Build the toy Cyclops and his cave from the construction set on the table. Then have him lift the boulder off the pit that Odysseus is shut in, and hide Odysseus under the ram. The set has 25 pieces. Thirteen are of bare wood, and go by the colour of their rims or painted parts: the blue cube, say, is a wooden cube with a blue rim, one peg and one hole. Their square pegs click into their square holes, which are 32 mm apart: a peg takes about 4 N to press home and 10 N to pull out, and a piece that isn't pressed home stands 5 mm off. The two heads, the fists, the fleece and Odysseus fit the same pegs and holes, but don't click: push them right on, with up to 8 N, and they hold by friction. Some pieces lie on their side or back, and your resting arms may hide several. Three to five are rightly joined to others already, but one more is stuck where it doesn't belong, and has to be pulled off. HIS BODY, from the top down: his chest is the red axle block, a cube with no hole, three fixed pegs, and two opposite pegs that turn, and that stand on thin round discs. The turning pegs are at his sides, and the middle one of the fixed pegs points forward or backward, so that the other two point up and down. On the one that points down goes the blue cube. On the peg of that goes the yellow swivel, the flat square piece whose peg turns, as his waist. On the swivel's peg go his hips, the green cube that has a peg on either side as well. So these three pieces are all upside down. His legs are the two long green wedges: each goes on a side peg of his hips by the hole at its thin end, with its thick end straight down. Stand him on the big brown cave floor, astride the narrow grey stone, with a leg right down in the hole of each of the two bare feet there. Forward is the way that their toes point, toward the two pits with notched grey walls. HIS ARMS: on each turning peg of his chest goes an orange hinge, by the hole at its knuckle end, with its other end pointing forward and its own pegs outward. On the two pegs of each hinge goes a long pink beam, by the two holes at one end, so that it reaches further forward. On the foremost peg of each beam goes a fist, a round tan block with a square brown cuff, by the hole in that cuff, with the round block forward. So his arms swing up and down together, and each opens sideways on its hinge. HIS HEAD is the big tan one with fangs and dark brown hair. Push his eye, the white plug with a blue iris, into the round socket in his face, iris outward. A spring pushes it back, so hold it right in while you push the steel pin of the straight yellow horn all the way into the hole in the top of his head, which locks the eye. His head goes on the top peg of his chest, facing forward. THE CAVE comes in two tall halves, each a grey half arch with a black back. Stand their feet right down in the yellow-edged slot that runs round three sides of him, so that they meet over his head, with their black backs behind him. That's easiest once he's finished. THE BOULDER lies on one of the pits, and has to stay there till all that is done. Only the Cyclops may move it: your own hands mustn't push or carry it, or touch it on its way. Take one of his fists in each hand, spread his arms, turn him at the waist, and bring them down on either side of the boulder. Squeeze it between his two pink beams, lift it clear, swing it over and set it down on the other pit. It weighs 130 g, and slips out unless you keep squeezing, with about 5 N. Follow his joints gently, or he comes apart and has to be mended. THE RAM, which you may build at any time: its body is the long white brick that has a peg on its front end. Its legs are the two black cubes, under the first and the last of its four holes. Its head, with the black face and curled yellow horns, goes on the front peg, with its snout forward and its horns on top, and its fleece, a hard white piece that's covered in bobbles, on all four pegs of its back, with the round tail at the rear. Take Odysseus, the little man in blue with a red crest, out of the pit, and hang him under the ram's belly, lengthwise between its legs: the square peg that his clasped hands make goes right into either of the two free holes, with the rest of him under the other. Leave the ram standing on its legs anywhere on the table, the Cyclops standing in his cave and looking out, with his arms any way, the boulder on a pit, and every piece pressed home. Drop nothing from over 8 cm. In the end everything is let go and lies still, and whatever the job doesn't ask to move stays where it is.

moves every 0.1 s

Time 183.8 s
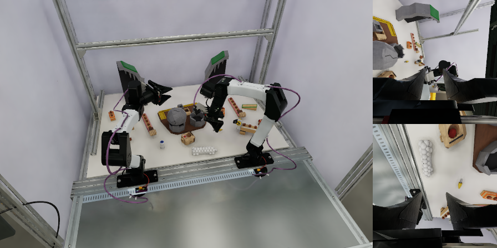C543 R537714469473595486494513599065 L480670492566506575518402492047

R470521491509504499500
R472524491509504500500
R474530488508503500500
R476530491508504501500
